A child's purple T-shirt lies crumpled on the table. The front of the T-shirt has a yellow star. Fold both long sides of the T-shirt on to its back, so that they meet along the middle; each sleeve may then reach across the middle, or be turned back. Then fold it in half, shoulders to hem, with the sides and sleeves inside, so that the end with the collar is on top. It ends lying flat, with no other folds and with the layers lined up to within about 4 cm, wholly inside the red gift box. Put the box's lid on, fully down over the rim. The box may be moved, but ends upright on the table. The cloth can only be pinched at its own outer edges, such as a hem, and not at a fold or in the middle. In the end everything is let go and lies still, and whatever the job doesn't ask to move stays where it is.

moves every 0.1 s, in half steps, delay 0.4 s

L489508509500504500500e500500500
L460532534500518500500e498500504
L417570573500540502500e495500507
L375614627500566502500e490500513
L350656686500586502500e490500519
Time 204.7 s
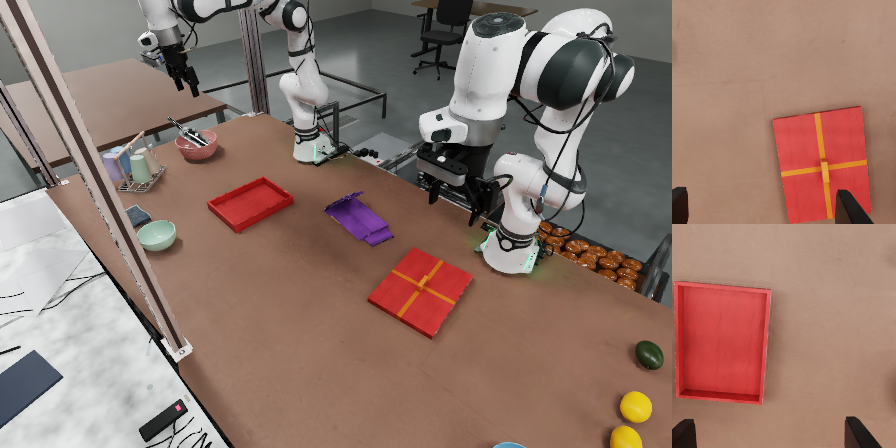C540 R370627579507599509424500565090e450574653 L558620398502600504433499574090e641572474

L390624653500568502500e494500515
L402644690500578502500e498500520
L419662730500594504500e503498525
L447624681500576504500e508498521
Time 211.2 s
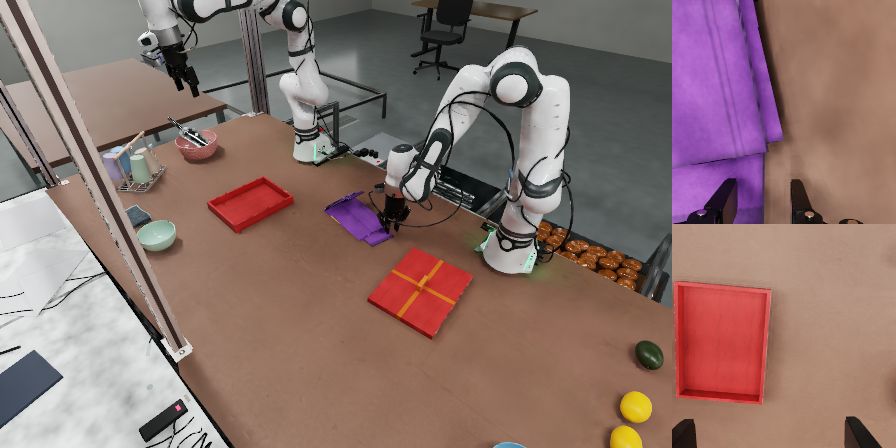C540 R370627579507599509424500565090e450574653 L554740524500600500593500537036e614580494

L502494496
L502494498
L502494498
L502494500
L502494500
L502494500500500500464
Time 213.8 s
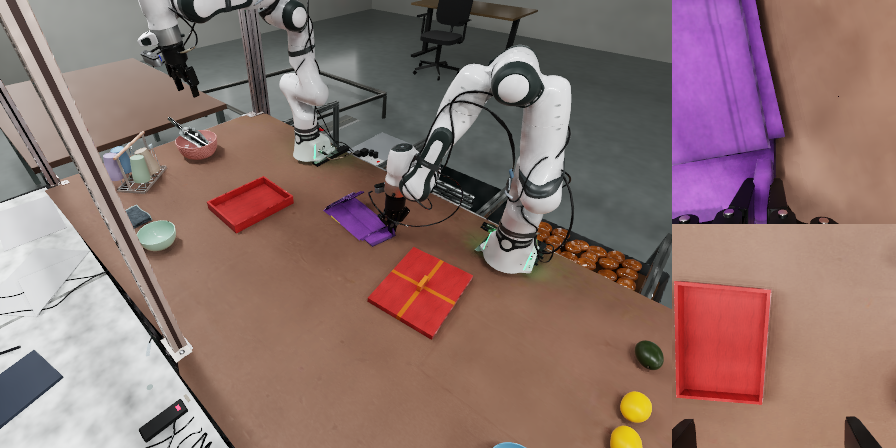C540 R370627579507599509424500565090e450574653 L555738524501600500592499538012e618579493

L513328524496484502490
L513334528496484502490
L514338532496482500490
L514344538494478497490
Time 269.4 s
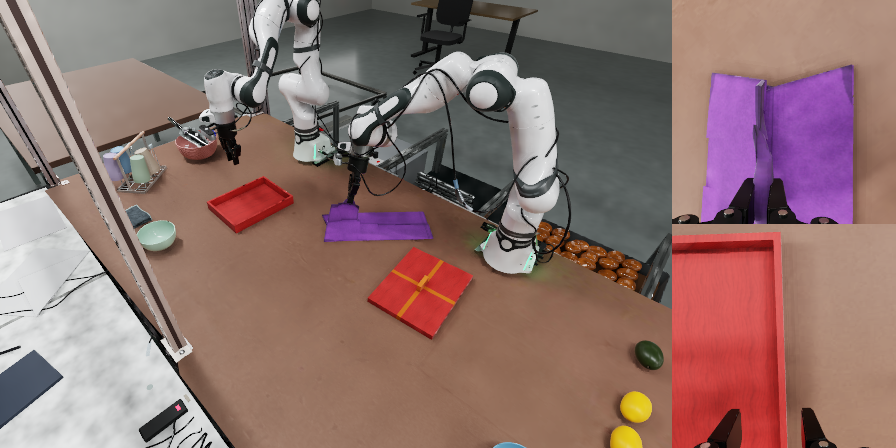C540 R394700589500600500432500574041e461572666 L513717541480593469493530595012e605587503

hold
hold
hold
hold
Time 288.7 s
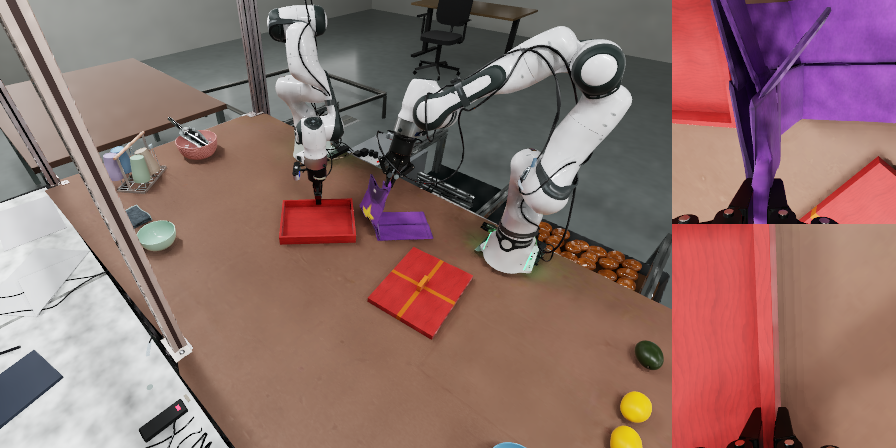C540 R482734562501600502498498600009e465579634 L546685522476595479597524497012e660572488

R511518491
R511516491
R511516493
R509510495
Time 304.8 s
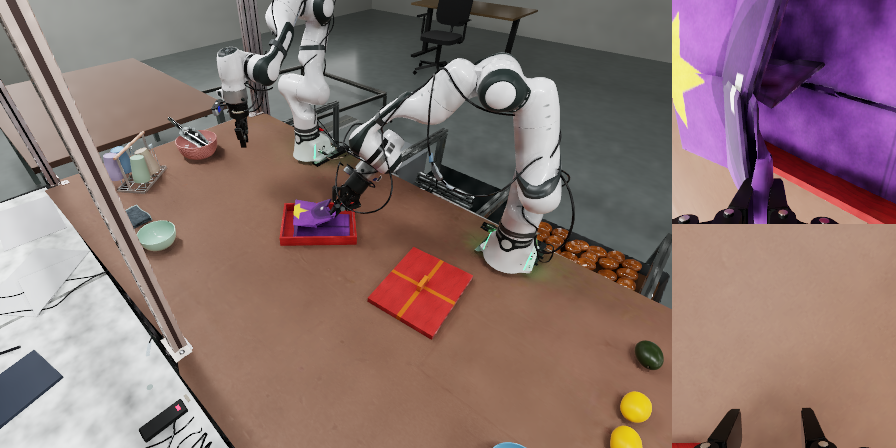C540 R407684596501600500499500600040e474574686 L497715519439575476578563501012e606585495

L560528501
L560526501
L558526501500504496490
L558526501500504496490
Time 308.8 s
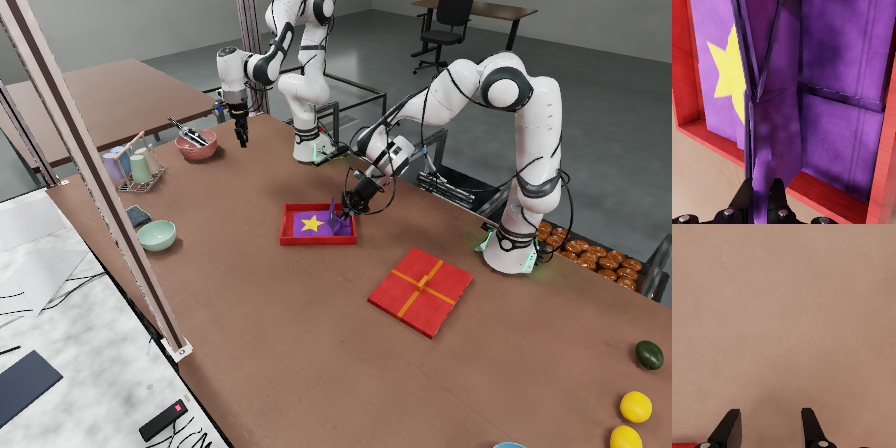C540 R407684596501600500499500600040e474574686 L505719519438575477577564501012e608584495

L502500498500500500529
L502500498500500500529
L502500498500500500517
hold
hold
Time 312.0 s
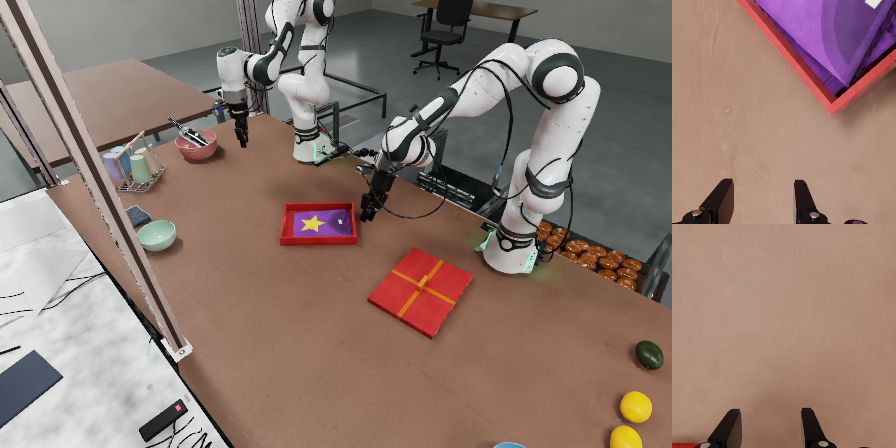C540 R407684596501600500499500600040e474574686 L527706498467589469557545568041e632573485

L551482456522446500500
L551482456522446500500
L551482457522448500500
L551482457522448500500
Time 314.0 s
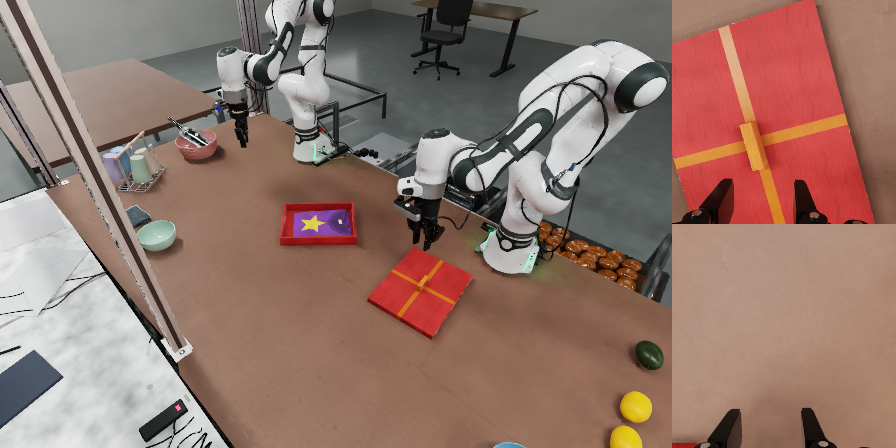C540 R407684596501600500499500600040e474574686 L567700460501599488442510581041e668574477

L504484496513482506500
L502484498513484506500
L502486500513484506500
L502484500513482506500
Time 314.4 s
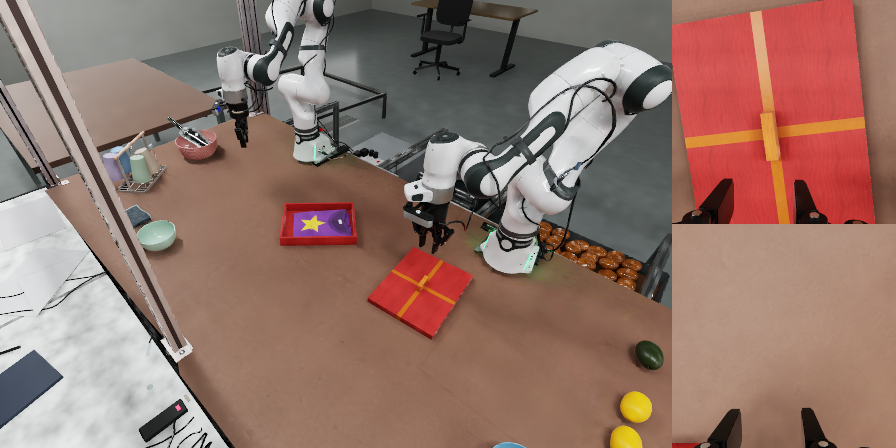C540 R407684596501600500499500600040e474574686 L571699456502600492430507571041e673575477

L502484498513482506500
L500484502513486506500
L495486506511492505500
L491486509509494505500
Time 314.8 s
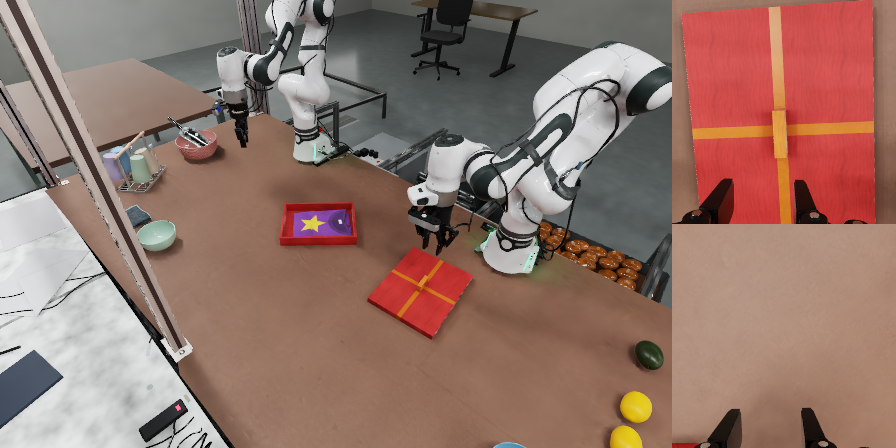C540 R407684596501600500499500600040e474574686 L573699454502600494425505566041e675576478

L489486511509496505500
L489486511509496505500
L489486511509498505500
L489486507507498505500
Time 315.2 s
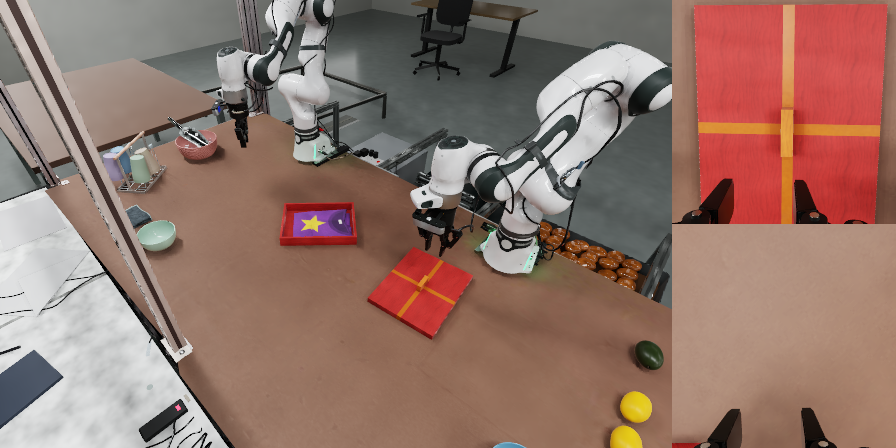C540 R407684596501600500499500600040e474574686 L574699453502600496422504563041e676576478

L491488505506502505500
L492492503
L494496503
L496500504
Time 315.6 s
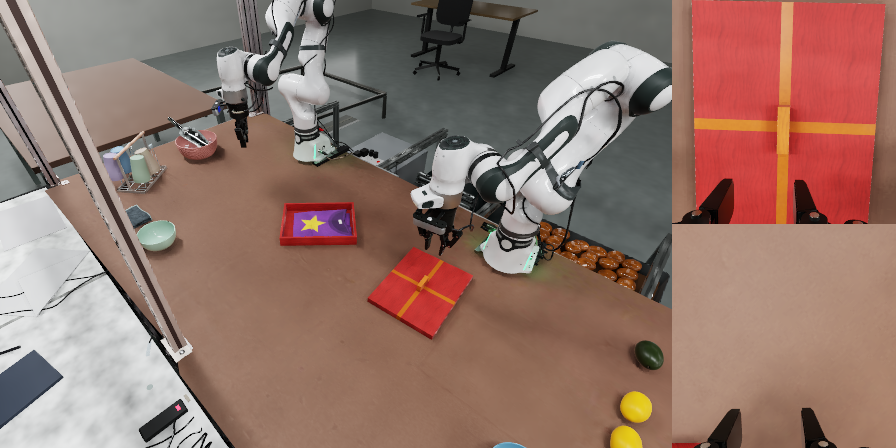C540 R407684596501600500499500600040e474574686 L574698454501600498421502561041e677576478

L498500504
hold
hold
hold
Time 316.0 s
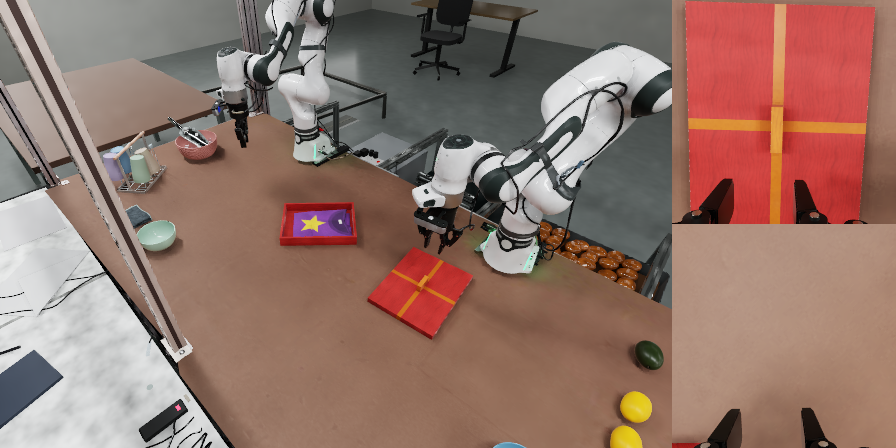C540 R407684596501600500499500600040e474574686 L573697454499600500421499562041e678577478

hold
hold
hold
hold
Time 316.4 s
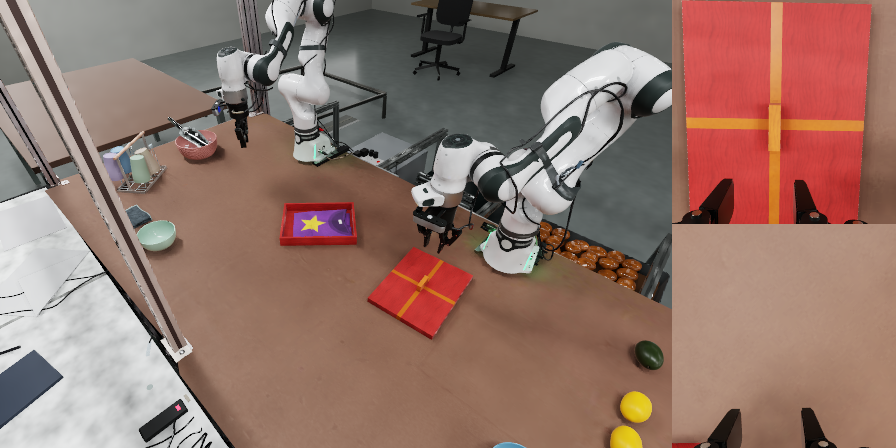C540 R407684596501600500499500600040e474574686 L573697455499600500422499562041e677576477

hold
L498522496
L498540496
L498570496
L496596496
L498588496
L501594494
L499596492
L499584494
L501588494
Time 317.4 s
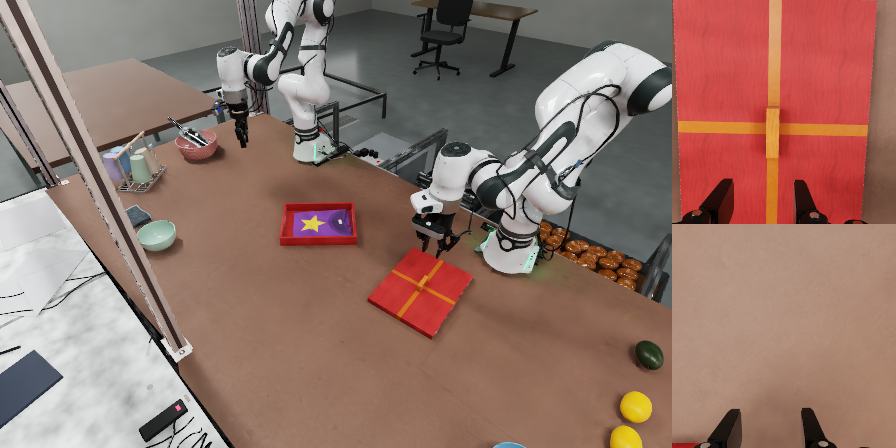C540 R407684596501600500499500600040e474574686 L573704454499600501421499562041e672575476

L500586496
L500582500
L502562502
L502554502
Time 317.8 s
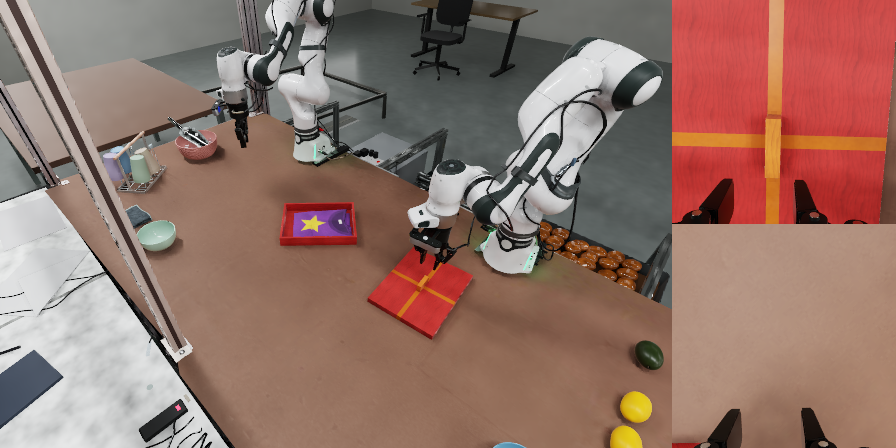C540 R407684596501600500499500600040e474574686 L573717453500600500421500562041e657572475

L500544502
L498540502
L498538500
L500534500
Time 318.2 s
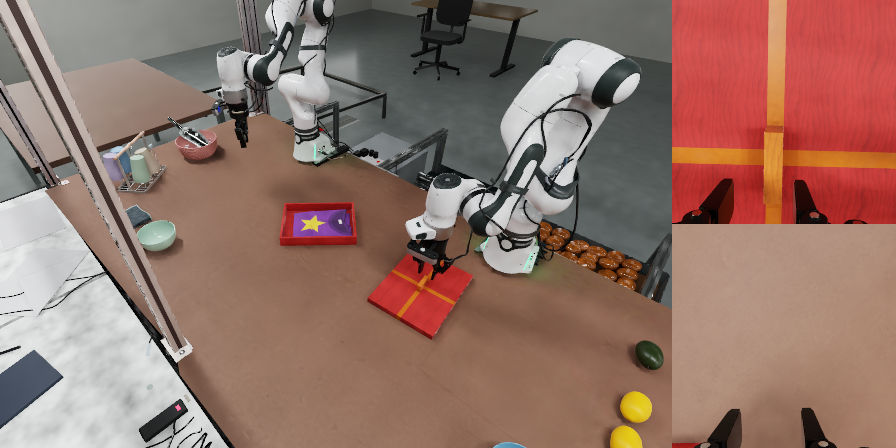C540 R407684596501600500499500600040e474574686 L573725453500600500421500562041e646572474

L500528500
L498526500
L498526500
L498528500
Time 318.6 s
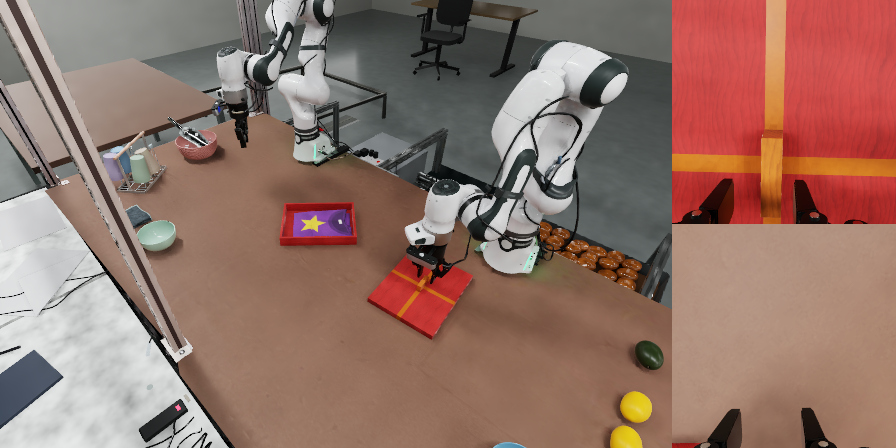C540 R407684596501600500499500600040e474574686 L573730453500600501421500562041e639572473

L498524500
L500520500
L498514498
L498510498
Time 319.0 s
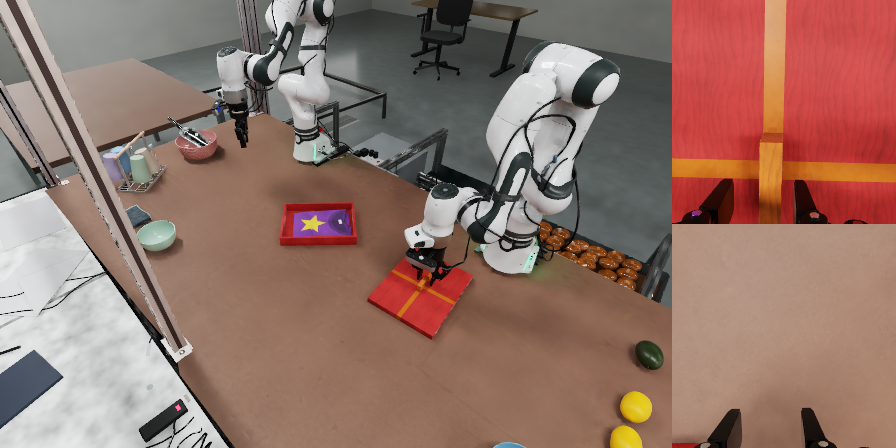C540 R407684596501600500499500600040e474574686 L573733453500600501421500562041e635573473

L498508500
L500508500
L502508500
L504506500
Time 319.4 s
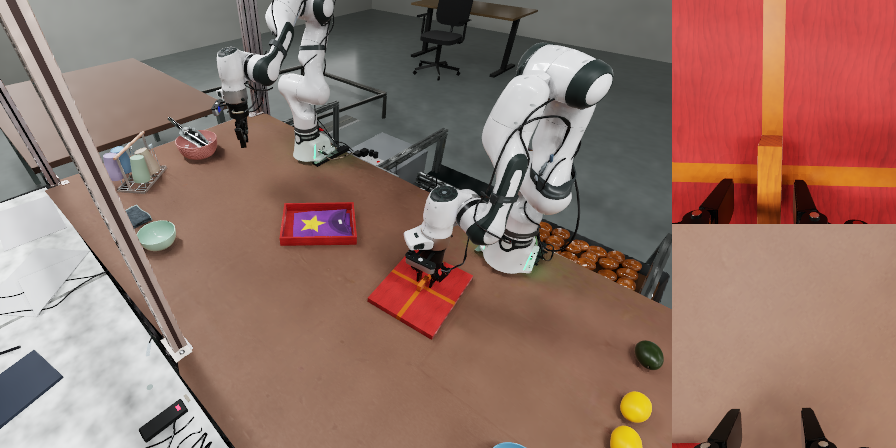C540 R407684596501600500499500600040e474574686 L573735453501600501421500562041e632574473

L504504502
L504502502
hold
hold
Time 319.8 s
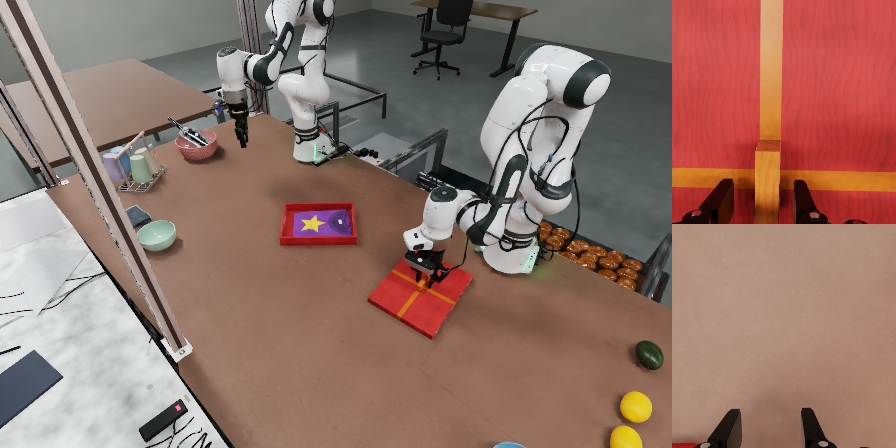C540 R407684596501600500499500600040e474574686 L572735453500600500422500562041e631574473

hold
hold
hold
hold
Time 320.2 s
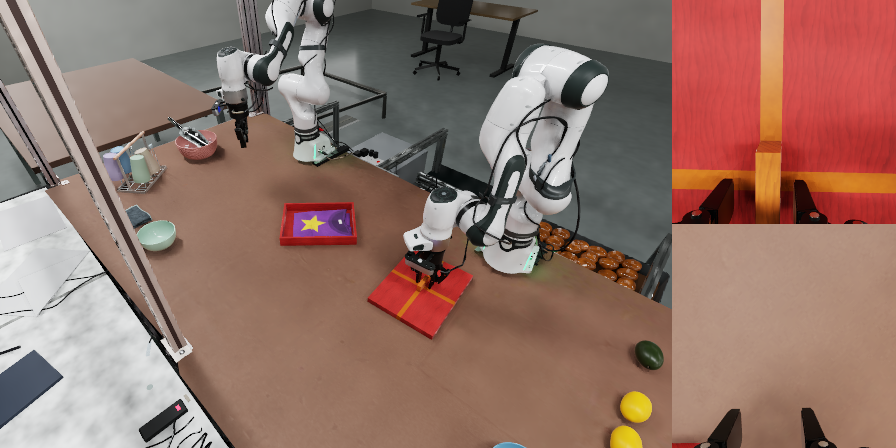C540 R407684596501600500499500600040e474574686 L572736453500600500422500562041e630574473

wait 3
L500496500500500500460
L500496500500500500460
L500496500500500500462
L500496500500500500479
L500498500500500500485
L500498500500500500485
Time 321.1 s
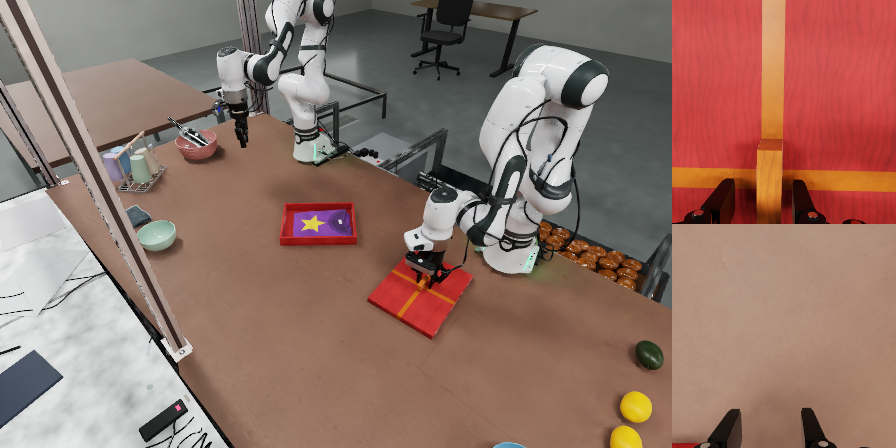C540 R407684596501600500499500600040e474574686 L573736453500600500422500562030e630574473

L500498500500500500485
hold
hold
hold
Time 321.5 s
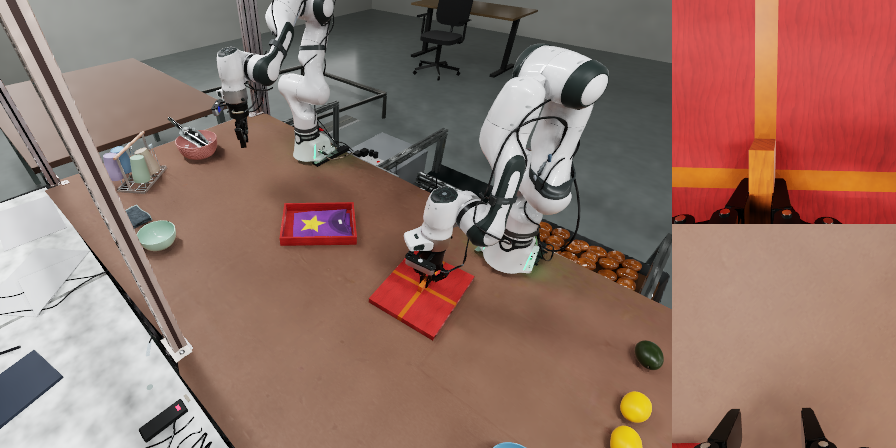C540 R407684596501600500499500600040e474574686 L572736453500600500422500562015e631574473

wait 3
L500496500
L500494500
L500474502
L500454502
L484430516
L467412528
L447420544
L433436555
L425454562
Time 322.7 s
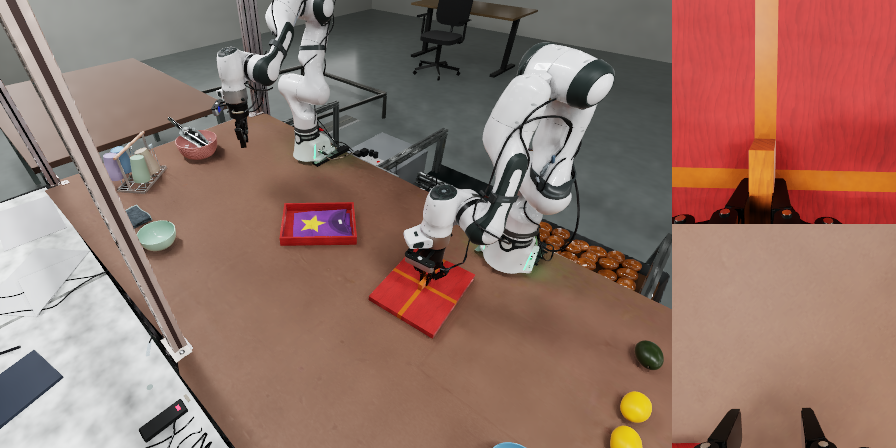C540 R407684596501600500499500600040e474574686 L572732454501600500423501563015e636573473

L440476550
L435488555498502496490
L431494561500506496490
L422496570500508496490
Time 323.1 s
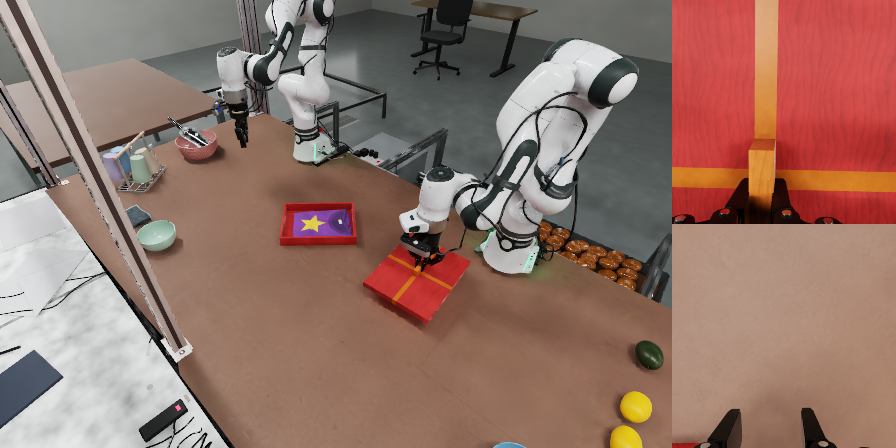C540 R407684596501600500499500600040e474574686 L566721460499600500422499563015e647572474

L431502559500506496490
L427510562501510494490
L424516566501516494490
L415520573501522494490
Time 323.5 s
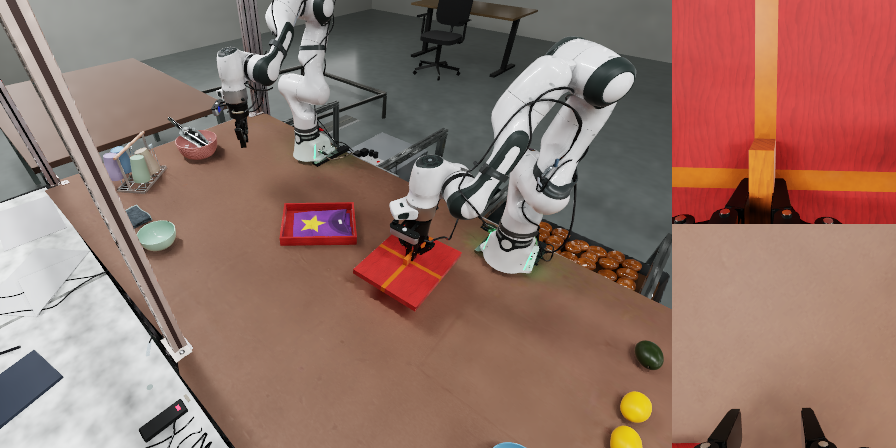C540 R407684596501600500499500600040e474574686 L559717466498600500424498565015e647572476

L426522564501520494490
L424524566501522494490
L422526568501524494490
L417524577501528494490
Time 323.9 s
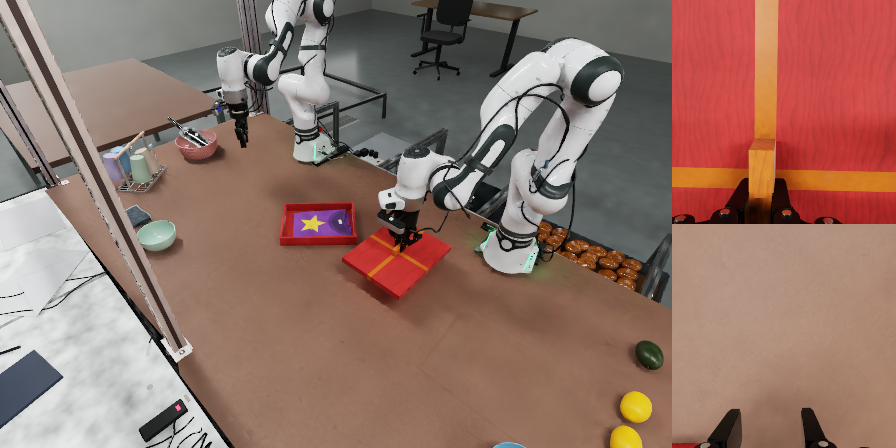C540 R407684596501600500499500600040e474574686 L550715475497600500430498571015e641572478

L428524566503524494490
L427526572503524492490
L423528574503526492490
L416528581503530494490
